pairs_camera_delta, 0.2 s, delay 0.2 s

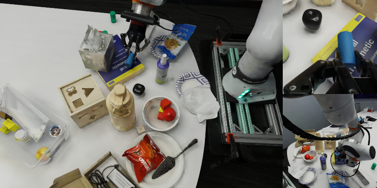R -45 -171 948, -24 94 26, -95 -27 12, 28. Camera 848, 0 -46 -89

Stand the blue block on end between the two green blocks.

position x=+4 y=-13 z=-26 rotation rx=+0.9 ry=+0.7 rz=-0.2 grip=-27
